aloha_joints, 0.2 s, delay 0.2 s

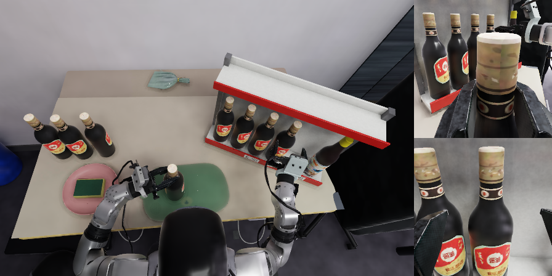R joints -18 -35 -35 -35 47 51 -22, 330 -322 229, 94 -33 5, -33 -94 0, 81. L joints -16 48 2 -29 -58 20 -42, 254 49 213, 33 -93 13, -94 -33 1, 27. Camera 12 15 855, 49 -10 -87, -5 -100 8
[-0.285, 0.837, 0.039, -0.511, -1.010, 0.357, -0.739, 0.33, -0.310, -0.610, -0.606, -0.611, 0.821, 0.891, -0.380, 0.99]

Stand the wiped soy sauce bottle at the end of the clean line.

[-0.344, 0.839, 0.096, -0.522, -1.069, 0.389, -0.735, 0.00, -0.309, -0.610, -0.606, -0.611, 0.821, 0.891, -0.380, 1.00]
